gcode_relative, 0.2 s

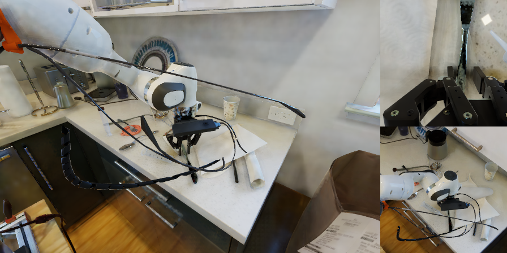R 601 -98 14, -3 2 -100, -85 52 3, 32. Camera 209 -494 475, 63 57 -52, 66 -75 -2

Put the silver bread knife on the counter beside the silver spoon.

G91 G1 X0.4 Y-0.2 Z0.2 A0.0 B0.0 C0.0 S0.0
